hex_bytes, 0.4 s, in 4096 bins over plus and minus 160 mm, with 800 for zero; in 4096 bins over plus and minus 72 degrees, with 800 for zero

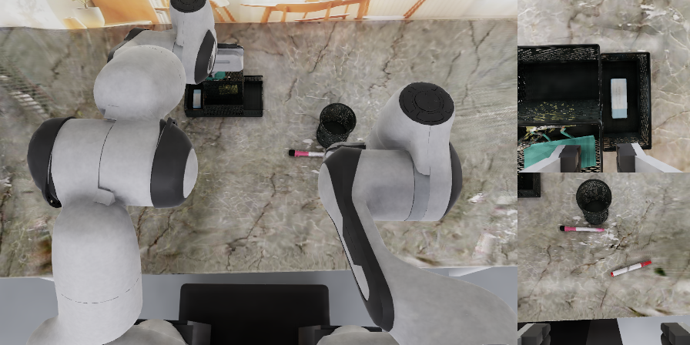R 217 815 278, 1 100 1, 100 -1 -1, 78. L -133 1035 618, 0 100 2, -100 0 1, 24. Camera 1126, 0 95 32, 100 0 0

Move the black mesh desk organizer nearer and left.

8008008008008008000008178077F27FF80D7FFFFF
